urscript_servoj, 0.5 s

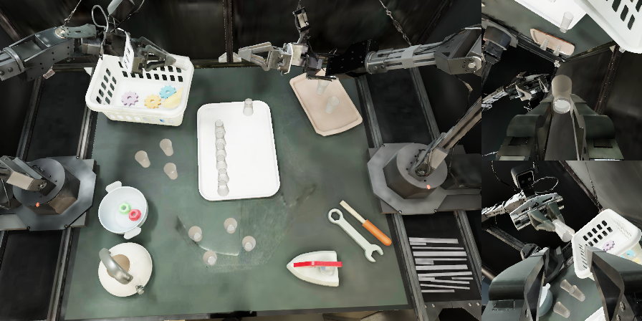R joints -42 5 39 142 57 -113, 245 -36 258, 18 98 10, 75 -7 -66, 45. L joints 53 -19 39 -71 38 66, 238 137 253, 21 -88 -44, 86 38 -35, 26. Camera -295 -3 842, 41 -2 -91, -5 -100 0
servoj([-0.7278, 0.0832, 0.6866, 2.4749, 1.0028, -1.9780]) # right
rq_move(65) # right
servoj([0.9169, -0.3270, 0.6763, -1.2351, 0.6557, 1.1554]) # left
rq_move(148) # left

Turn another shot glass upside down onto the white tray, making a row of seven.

servoj([-0.7892, 0.0709, 0.7572, 2.4383, 1.1095, -2.3614]) # right
rq_move(60) # right
servoj([0.6855, -0.3187, 0.6094, -0.3654, 0.4734, 0.0954]) # left
rq_move(172) # left
